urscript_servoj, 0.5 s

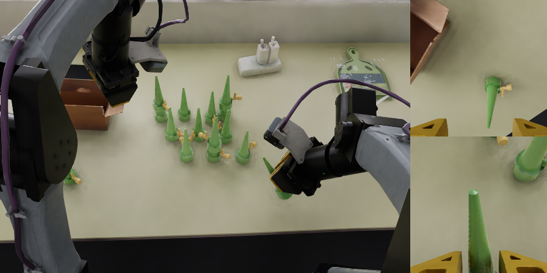R joints -9 73 39 -44 -35 -60, 236 -148 90, 26 55 -80, 84 -53 -8, 17. L joints -14 109 108 -91 -12 42, 340 164 198, 2 20 -98, -82 -56 -13, 34. Camera -118 3 705, 58 -2 -81, 0 -100 2
servoj([-0.1492, 1.2668, 0.6850, -0.7626, -0.6166, -1.0538]) # right
rq_move(209) # right
servoj([-0.2387, 1.8973, 1.8846, -1.5919, -0.2041, 0.7291]) # left
rq_move(163) # left

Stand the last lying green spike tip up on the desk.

servoj([-0.3641, 1.5678, 0.3771, 0.1850, -1.2832, -1.0121]) # right
rq_move(255) # right
servoj([-0.1193, 2.0130, 1.9622, -1.2597, 0.3103, 0.8812]) # left
